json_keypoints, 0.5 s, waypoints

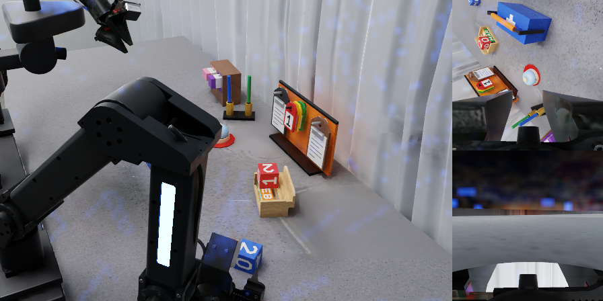R 309 -363 31, 79 56 -25, -58 82 1, 63. L 342 259 236, 31 -65 -70, -20 67 -71, 35. Camera 23 -833 611, 41 74 -53, 87 -49 0
{"right": {"points": [213.9, -429.8, 61.4, 332.5, -396.3, 31.0, 284.9, -328.9, 31.6]}, "left": {"points": [305.4, 336.8, 319.4, 336.7, 277.7, 216.1, 347.5, 240.6, 255.2]}}

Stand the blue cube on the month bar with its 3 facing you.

{"right": {"points": [244.2, -408.8, 52.4, 363.1, -375.7, 21.8, 314.6, -307.2, 22.5]}, "left": {"points": [305.4, 336.8, 319.4, 336.6, 277.9, 215.9, 347.5, 240.5, 255.3]}}
